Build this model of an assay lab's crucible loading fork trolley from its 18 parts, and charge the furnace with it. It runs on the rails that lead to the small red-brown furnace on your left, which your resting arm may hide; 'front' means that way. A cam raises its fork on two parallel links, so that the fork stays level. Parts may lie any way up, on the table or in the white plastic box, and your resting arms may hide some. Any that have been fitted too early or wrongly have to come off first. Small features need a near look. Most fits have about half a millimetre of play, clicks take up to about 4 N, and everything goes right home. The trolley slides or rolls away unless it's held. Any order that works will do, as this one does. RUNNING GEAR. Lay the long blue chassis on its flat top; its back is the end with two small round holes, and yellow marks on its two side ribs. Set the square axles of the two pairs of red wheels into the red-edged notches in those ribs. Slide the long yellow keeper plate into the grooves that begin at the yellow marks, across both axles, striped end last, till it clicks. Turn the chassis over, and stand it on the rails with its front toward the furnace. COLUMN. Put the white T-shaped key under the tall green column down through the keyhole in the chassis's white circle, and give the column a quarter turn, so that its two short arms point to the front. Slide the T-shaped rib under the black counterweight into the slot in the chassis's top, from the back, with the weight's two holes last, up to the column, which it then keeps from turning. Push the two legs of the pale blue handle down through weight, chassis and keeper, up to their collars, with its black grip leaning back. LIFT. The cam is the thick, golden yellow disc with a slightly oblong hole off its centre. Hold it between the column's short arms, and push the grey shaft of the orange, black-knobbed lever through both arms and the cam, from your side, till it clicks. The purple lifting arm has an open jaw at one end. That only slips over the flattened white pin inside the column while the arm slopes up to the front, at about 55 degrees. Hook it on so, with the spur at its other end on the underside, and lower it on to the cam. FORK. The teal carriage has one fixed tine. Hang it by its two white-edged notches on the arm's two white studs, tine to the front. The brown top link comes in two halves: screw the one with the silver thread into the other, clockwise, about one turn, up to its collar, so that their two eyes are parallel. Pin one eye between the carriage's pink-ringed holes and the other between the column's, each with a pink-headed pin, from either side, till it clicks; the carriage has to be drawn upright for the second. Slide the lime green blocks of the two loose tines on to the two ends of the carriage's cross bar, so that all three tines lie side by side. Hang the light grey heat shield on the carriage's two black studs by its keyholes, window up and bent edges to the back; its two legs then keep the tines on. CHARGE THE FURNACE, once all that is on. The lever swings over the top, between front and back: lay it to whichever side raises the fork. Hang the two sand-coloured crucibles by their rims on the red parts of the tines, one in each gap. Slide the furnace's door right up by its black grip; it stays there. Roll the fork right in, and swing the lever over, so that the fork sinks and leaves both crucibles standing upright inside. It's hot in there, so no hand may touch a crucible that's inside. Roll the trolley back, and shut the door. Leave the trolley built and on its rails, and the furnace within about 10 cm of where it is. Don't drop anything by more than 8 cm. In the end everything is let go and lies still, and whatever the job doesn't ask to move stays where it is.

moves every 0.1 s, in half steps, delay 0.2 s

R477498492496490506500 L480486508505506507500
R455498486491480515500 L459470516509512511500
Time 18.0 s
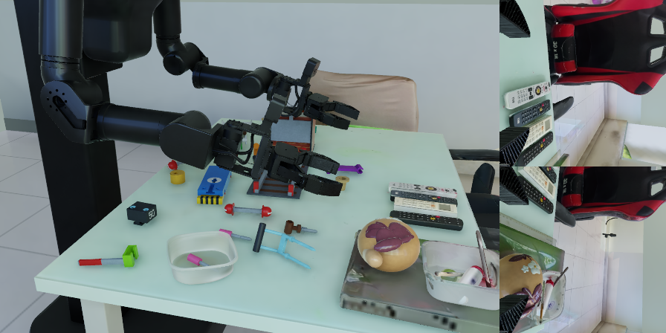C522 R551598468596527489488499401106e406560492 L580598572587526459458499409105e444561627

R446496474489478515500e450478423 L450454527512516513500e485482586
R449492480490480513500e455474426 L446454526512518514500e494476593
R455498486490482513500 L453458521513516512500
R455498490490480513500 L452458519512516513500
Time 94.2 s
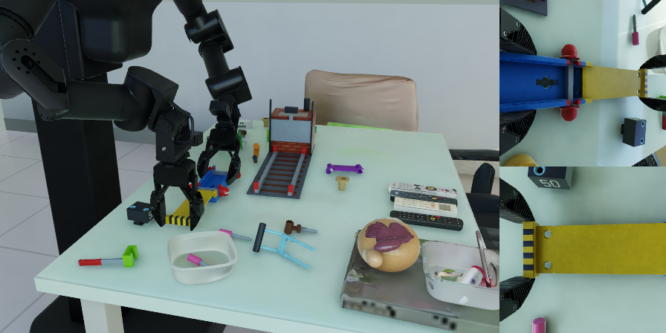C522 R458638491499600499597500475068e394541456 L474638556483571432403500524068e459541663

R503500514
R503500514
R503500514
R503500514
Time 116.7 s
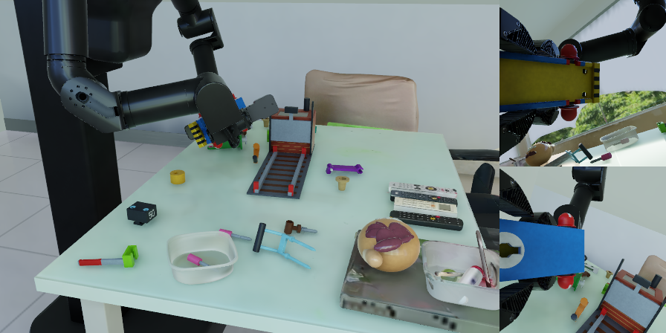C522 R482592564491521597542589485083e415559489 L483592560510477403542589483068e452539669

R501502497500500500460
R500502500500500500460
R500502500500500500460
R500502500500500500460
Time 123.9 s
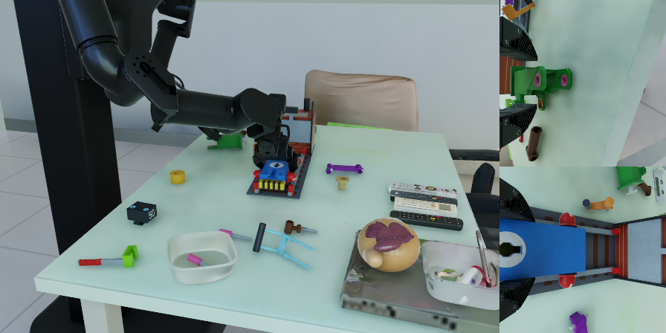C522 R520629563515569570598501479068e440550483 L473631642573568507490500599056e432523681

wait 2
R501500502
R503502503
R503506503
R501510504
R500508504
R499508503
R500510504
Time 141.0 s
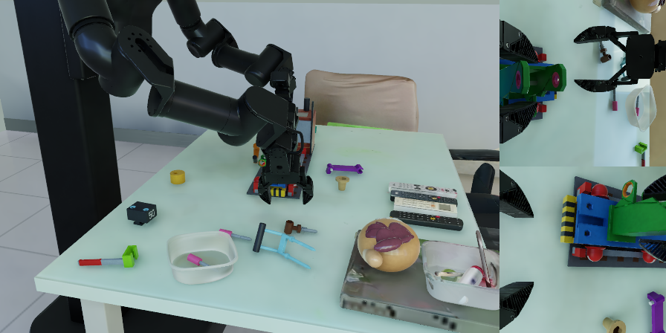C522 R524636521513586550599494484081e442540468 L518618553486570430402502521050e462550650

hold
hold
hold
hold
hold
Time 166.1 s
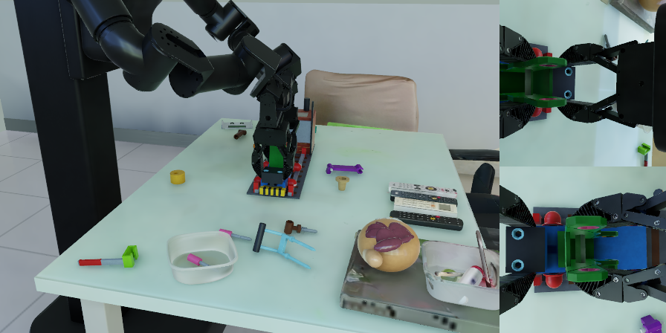C522 R516626540505597524597501477056e452540479 L519620554484571431402499521042e477537656

L500498494
L500498496
L499498496
L502502499
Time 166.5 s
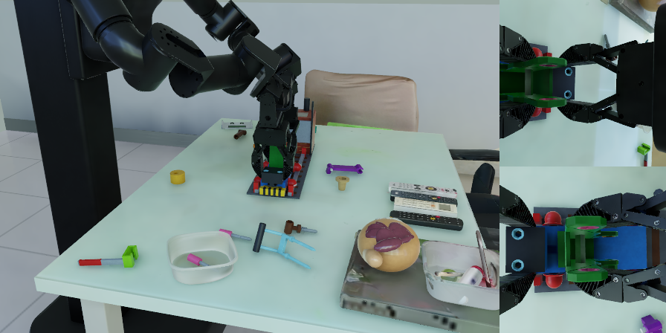C522 R516626540505597523597501476056e452540479 L518620554484571431402499521042e477537656

L506504504499500498490
L505504502
L503504503
L503504503
L503504503
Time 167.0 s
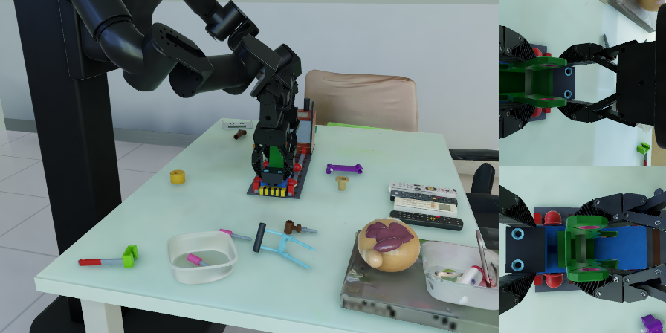C522 R516626540505597523597501476056e452540479 L519620554484570431402499521042e477537656

L503504503
L503504503
L503504503
L503504503
R500498506 L503504503
R499498509 L503504503
R501498513 L503504503
R501498519 L503504503
R503498523 L503504503
R500500500500500500490 L503502503
R500500500 L503502501
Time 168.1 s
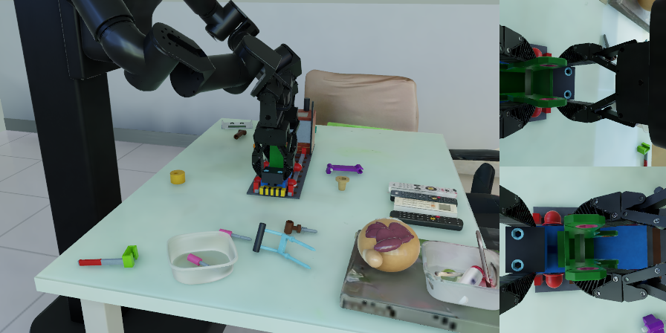C522 R516626541504597522597501475056e452540480 L519620554484571431402499521042e477537656

L503504501
L503504501
L503502501
L503504503
L502504506
L502504506
L502504506
L502504506
L502504506
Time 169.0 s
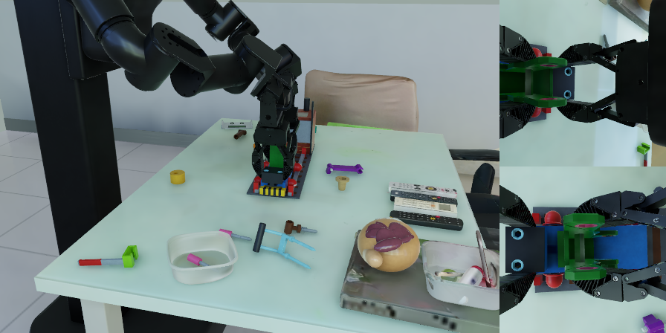C522 R516626540504597522597501475056e452540480 L519620554484570431402499521042e477537656

L502504506
L502504506
L502504506
L502504506
R500500506 L502504506
R499498509 L502504506
R501498513 L502504506
R503498518 L502504506
R503498523 L502504506
R503498524 L501504504
R500500500500500500490 L500504500
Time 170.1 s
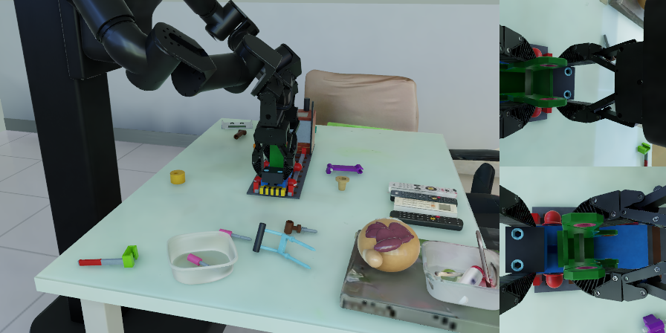C522 R516626541504598522597501475056e453540481 L519620555484571431402499521042e477537656

R500500500 L502504499
hold
R501500504
R501500504
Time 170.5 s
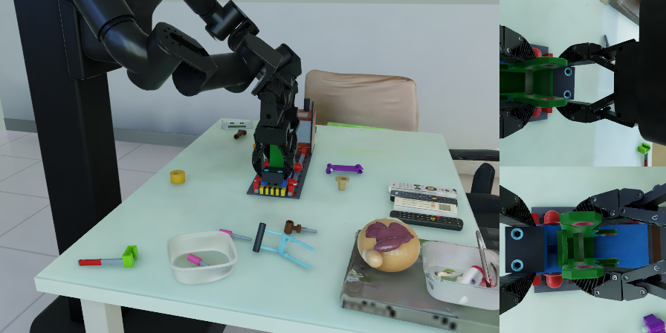C522 R516626541504598521597502474056e453540481 L519620555484570431402499521042e477537656

R501500504501496497490
R501500504503492497490
R502500506503494497490
L501504504
R501500508 L502504506
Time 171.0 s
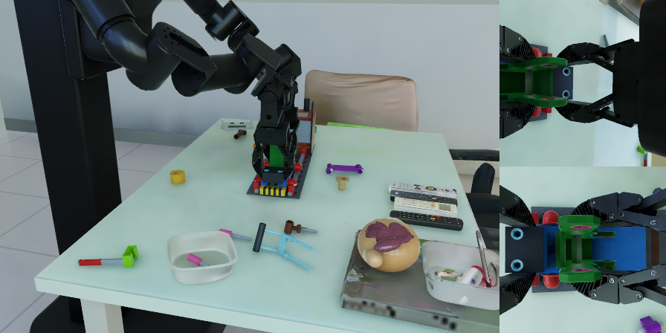C522 R516627542505597522597501477056e453540481 L519620554484570431402499521042e477537656

R503500512 L502504506
R504500516 L502502506
R503500514 L502502506
R503500512 L502502506
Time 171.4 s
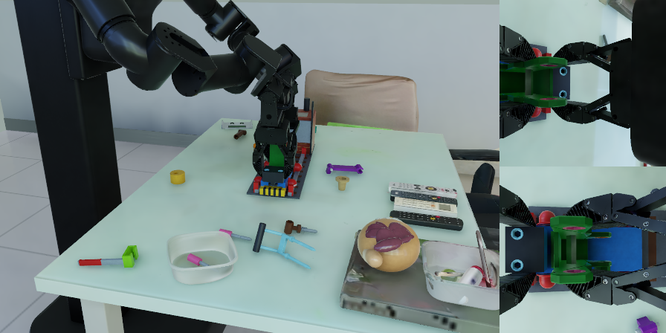C522 R516627543505597523597500477056e453540481 L519620554484570431402499521042e477537656

R503500514 L501502504
R504500516
R503500514
R500500500
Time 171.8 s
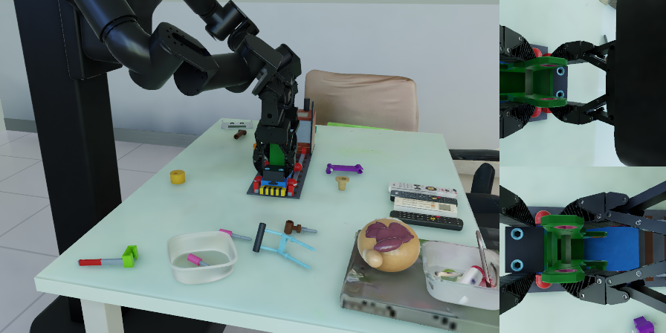C522 R517627545505597522597501477056e454540483 L519620555484570431402499521042e477537656

R500500500500500500490
hold
hold
hold
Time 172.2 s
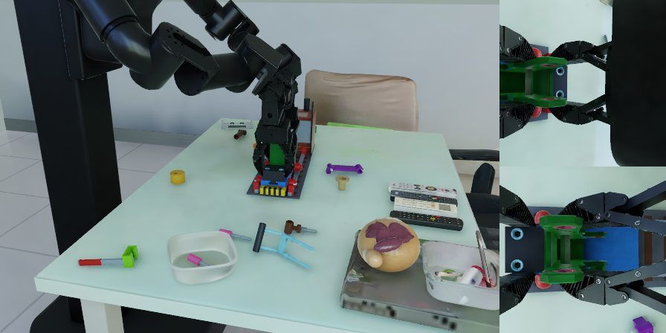C522 R517627545505597522597501477056e454540483 L519620555485570431402499521042e477537656

hold
R501500502500500500516
R501500502500500500516
R501500502500500500514
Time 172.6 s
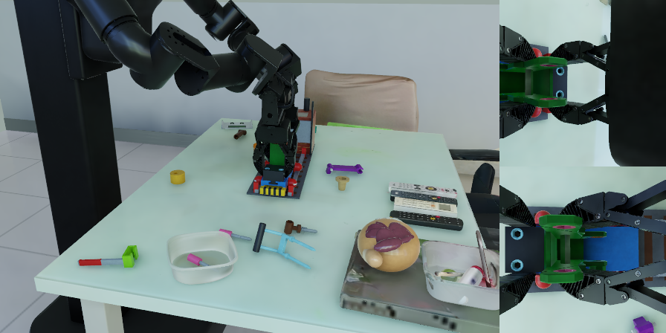C522 R517627545505597522597501477056e454540484 L519620555485570431402499521042e477537656

R500500500500500500507
hold
hold
hold
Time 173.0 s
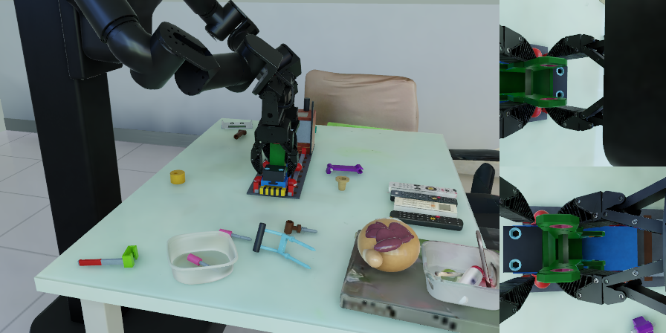C522 R517627545505597522597501477071e454540483 L519620554485570431402499521042e477537656

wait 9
R497474493
R496446484502502499500
R492456464504514488465
R483480448505524481465
R466504443508528482472
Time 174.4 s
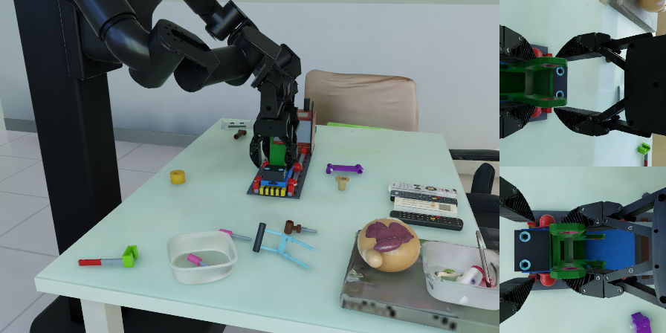C522 R517619541510597523596496473065e450540478 L519620554485570431402499521042e477537656

R469506446507528480489
R467510444507530480500
R465512445507530480500
R464514443507530480500
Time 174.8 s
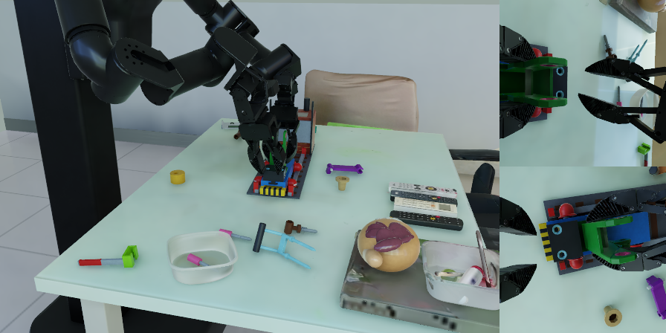C522 R513619529531593522587483454037e432546470 L519620554485570431402499521042e477537656

R467512444509528479500
R466512443510528481500
R465514441508530482500
R465514441507530480500
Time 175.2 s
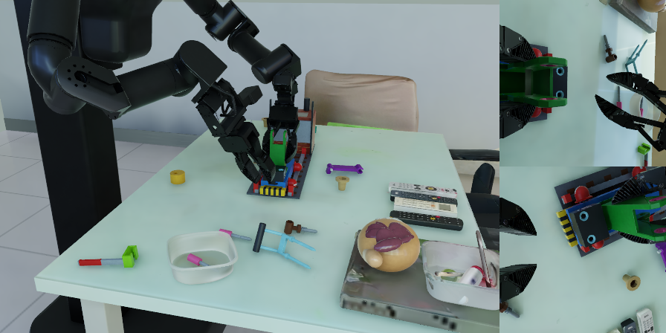C522 R509620519548586519574473438037e412550468 L519620554485570431402499521042e477537656

R463516441507530480500
R462518438506530483500
R464516439506530483500
R466518438508530482500
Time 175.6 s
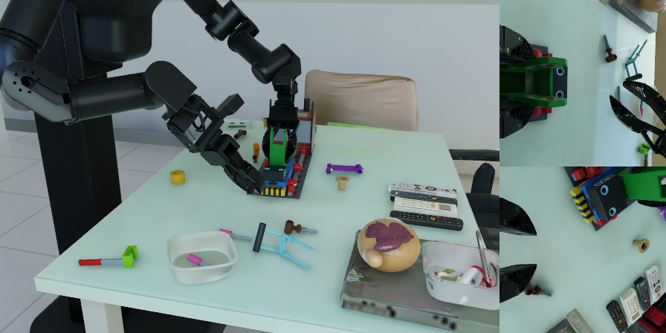C522 R504622506566574510551465421037e388550471 L519620554485570431402499521042e477537656

R464518439508530482500
R463520435505530481500
R464518439505530481500e444490542
R463522440506530483500e455494544
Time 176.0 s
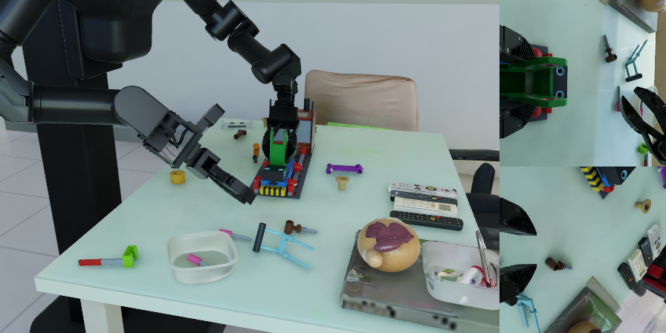C522 R499622494579562498527463411037e374547476 L519620554485570431402499521042e477537656

R464520439507530480500
R475516460504518490500
R479518465503516492500
R489508461504518488500
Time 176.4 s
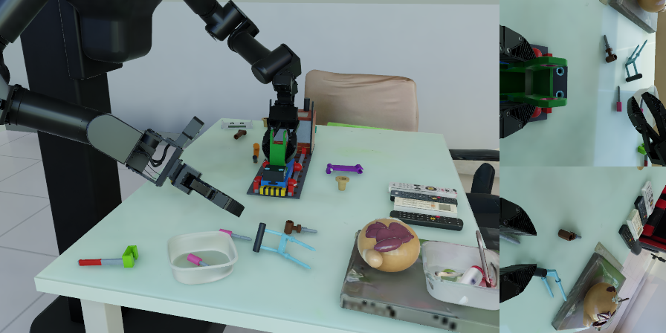C522 R493625483584552485506464407037e367546483 L519620554485570431402499521042e477537656

R484516470503514492500
R495514476502510495500
R504514479500508496500
R509510479500506496500
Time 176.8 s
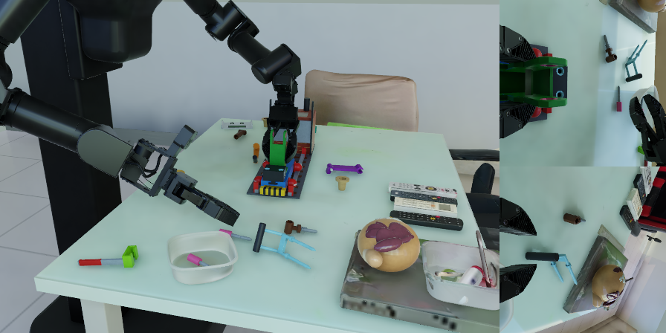C522 R492627477586546478494466406037e367547486 L519620554485570431402499521042e477537656

R507506486
R507508491
R511508496
R512508497
